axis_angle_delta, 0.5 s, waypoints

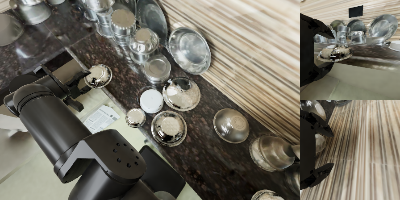R 481 -344 256, 94 23 -24, 25 -97 3, 103. L 175 727 26, 94 11 -32, -32 -3 -95, 92. Camera 102 200 698, 27 24 -93, 66 -75 0

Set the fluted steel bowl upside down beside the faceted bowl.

left position: -0.1 -0.5 2.1; rotation: 0.06 -0.94 -0.33 1.8; gripper: 6.4
